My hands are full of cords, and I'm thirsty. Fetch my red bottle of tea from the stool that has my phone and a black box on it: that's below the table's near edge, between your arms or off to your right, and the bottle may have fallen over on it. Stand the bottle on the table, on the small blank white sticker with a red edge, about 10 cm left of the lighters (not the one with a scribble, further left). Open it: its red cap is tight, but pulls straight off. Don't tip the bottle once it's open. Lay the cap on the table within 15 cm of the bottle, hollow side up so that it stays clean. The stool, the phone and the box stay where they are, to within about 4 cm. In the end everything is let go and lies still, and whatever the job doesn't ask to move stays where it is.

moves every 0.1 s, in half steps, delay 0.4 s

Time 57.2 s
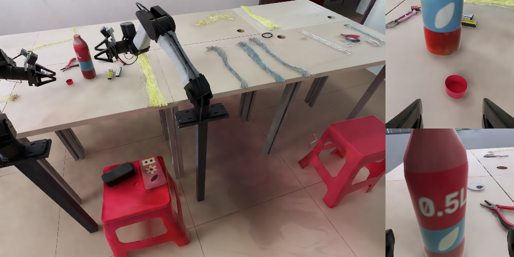C547 R377624492405503469469501595097 L336639469583537542547495412052

R512460487505492506500 L504460501511500499500
R509470492503494505500 L504472501507500498500
R506488495 L504488499
R501504498 L504498499
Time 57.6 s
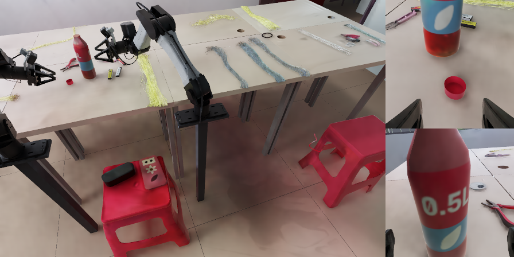C547 R378623491405503468468501595097 L336637469583537542547496412052

R501510498
R498508499
R498508501
R498506501
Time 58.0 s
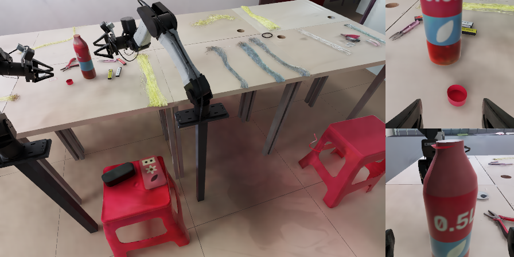C547 R379618490406501465465497594097 L336633469583536544547499412052

R498506501
R498506501 L500504500
R498506501 L500504500
R498506501
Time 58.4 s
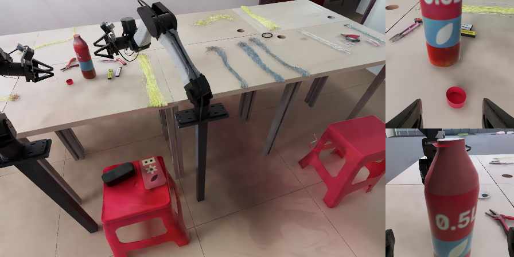C547 R379618490406501465465498594097 L336632469583535544547499412052

R498506501
R498506501
R498506501
R499504502
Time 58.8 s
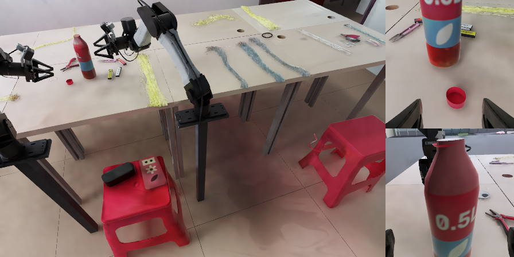C547 R379618490406501465465498594097 L336632469583535544547498412052

R499504502
R499506502
R499504502
R499504502
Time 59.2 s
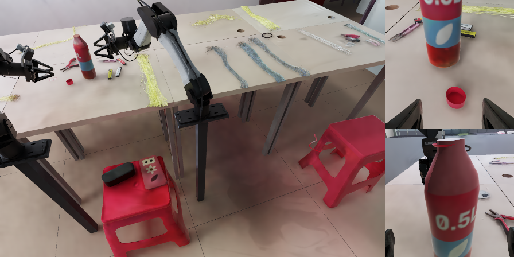C547 R379618490406501465465498594097 L336632469583535544547498412052

R499504502
R499504502
R499504502
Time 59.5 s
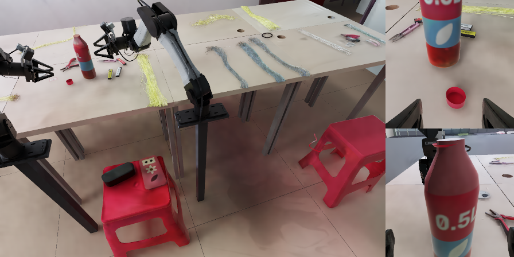C547 R379618490406501465465498594097 L336632469583535544547498412052

done
